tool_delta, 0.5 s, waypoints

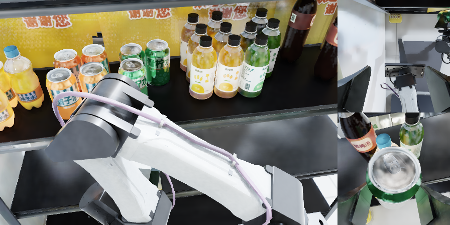R -91 626 419, -2 26 97, 99 15 -2, 65. L -359 175 300, -9 89 45, 98 0 18, 87. Camera 486, 0 69 73, 100 0 0

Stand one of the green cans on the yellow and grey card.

R458547524481506490458 L500500500
